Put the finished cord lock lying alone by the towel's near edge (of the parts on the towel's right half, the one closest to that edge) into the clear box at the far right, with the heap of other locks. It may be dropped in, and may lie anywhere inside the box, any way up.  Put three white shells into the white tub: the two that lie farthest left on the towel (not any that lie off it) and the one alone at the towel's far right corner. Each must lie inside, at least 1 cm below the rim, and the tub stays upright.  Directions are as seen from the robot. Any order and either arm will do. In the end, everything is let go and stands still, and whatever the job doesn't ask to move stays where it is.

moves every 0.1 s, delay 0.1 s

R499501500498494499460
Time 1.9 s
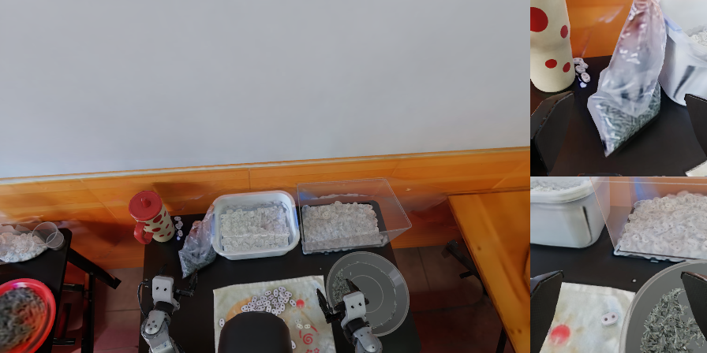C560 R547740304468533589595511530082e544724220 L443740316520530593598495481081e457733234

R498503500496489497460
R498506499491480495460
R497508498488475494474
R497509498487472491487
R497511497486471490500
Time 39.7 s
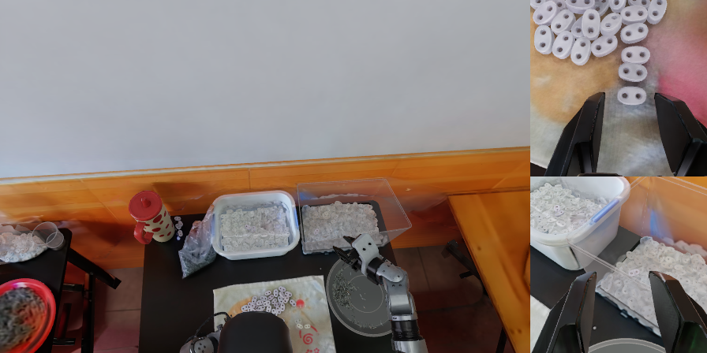C560 R551725329443545568577501564036e576705251 L484767272556579523539499408036e440722221

hold
hold
hold
L500501500500500500463
L501501500500500500463
L501501500500500500478
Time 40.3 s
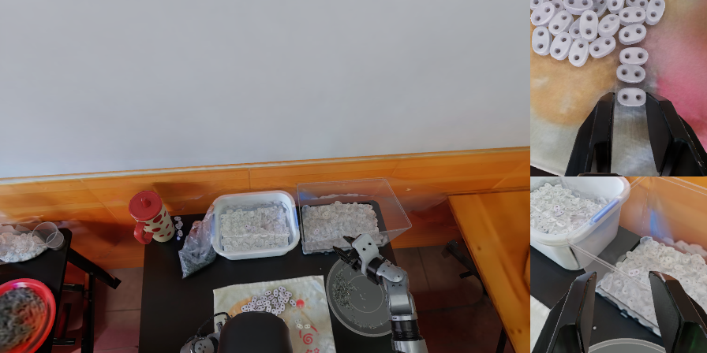C560 R551725329443545568577501564036e576705251 L484767272557579523539499408020e440722221

L500500500500500500480
L500489504501498497480
L501478509502497495480
L502462527506492490490
L504452541508488486490
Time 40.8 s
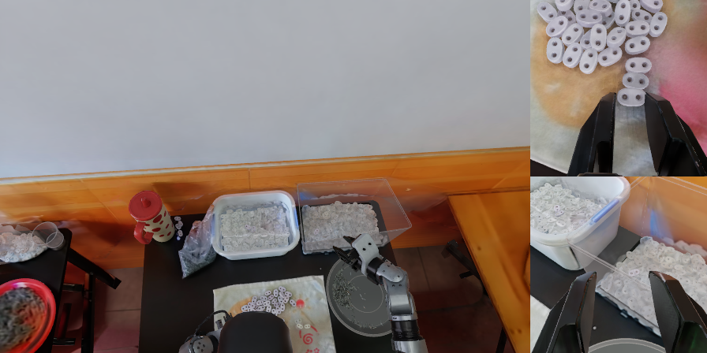C560 R551725329443545568577501564036e576705251 L485763275559576526542499409020e441723223

L504450554509485484490
L503453558509484484490
L502459561508483486490
L502464562507483488490
L501471564505483491490
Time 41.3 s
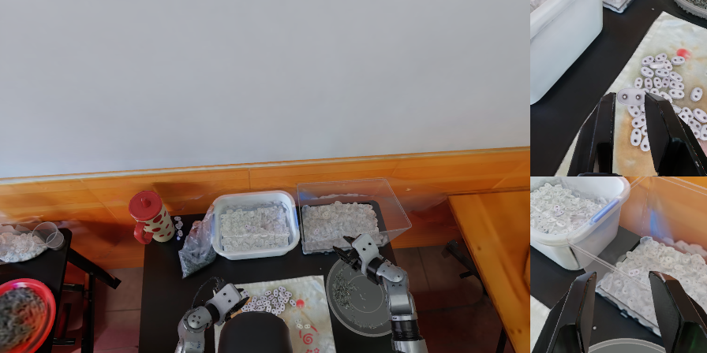C560 R551725329443545568577501564036e576705251 L489741301567554551560501420020e449731239

L501476566504483492490
L500483570501483496490
L500489573499482499490
L500503574492482505490
L501515573486482509490
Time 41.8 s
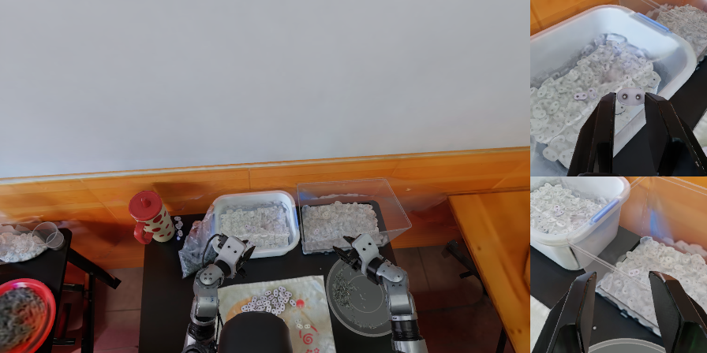C560 R551725329443545568577501564036e576705251 L492730332556545569578499437020e461728264

L499538559478484513490
L499557544473486515490
L497558523476491513490
L499550508481496509490
L500529501490498504490
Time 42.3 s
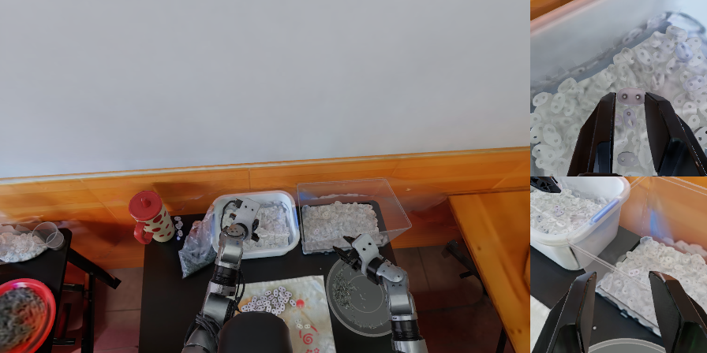C560 R551725329443545568577501564036e576705251 L493746353531574560589500455020e472711283

L501509501496500501490
L500496504
L501490506
L501489507503500500490
L500488507503500500490
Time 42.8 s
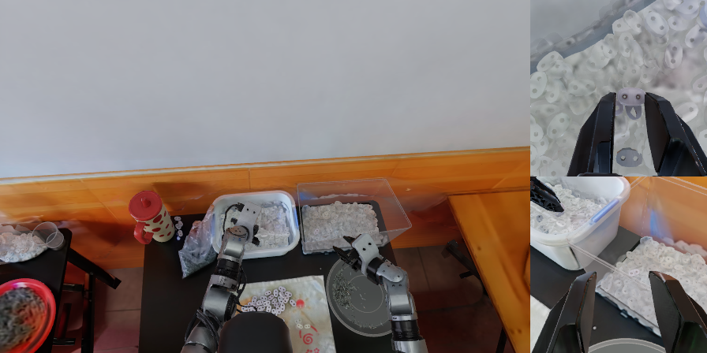C560 R551725329443545568577501564036e576705251 L493754352528579554590499456020e473707285

L501488506503500500490
L501488507503500500490
L501488507503500500490
L501490506
L501489506503500500490
L501489506503500500490
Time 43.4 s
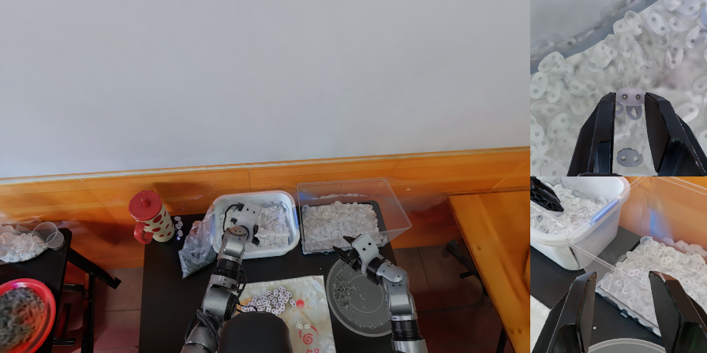C560 R551725329443545568577501564036e576705251 L493754352528579554590499456020e473707285

L501489506503500500490
L501490506
L501490505
L501490505
L501489506503501500490
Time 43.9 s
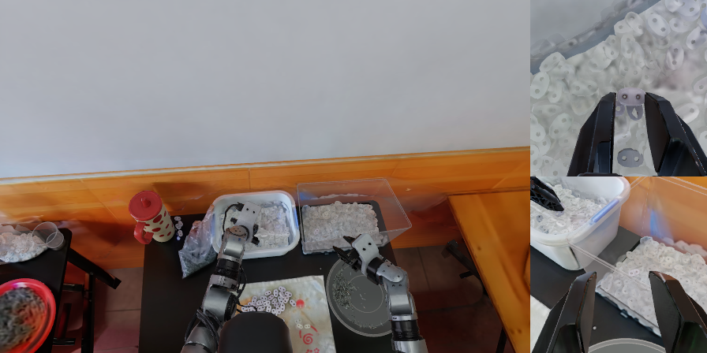C560 R551725329443545568577501564036e576705251 L493754352527579555590499456020e473707285

L502490506
L501490506
L501490505
L501489506503500500490
L501489506503500500490
